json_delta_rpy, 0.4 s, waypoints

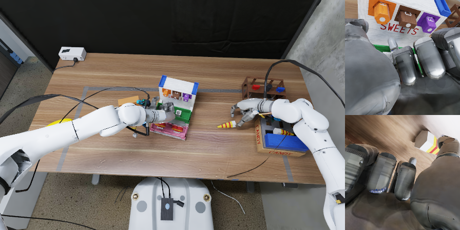R 548 -308 49, -26 6 -96, -96 -10 26, 49, tips -67 -136 231, -65 -197 232, -28 -145 132, -7 -147 129, 13 -153 122. L 612 46 125, 98 -17 -11, -20 -84 -50, 42, tips -70 142 219, -71 194 220, -33 152 123, -12 153 120, 8 159 113. Camera 157 1 848, 46 0 -89, 1 -100 0

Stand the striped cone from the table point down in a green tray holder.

{"right": {"position": {"x": -3.8, "y": 0.2, "z": -31.8}, "rotation": {"roll": 0.0, "pitch": 0.0, "yaw": -0.1}, "grip": 0.50, "thumb": {"thumb_x": -0.4, "thumb_y": 0.7, "thumb_z": 0.1}}, "left": {"position": {"x": -14.3, "y": 36.6, "z": 5.4}, "rotation": {"roll": -12.3, "pitch": 17.9, "yaw": 13.6}, "grip": 0.46, "thumb": {"thumb_x": 0.4, "thumb_y": 0.8, "thumb_z": -0.1}, "index": {"index_x": 0.0, "index_y": -0.1, "index_z": 0.0}}}
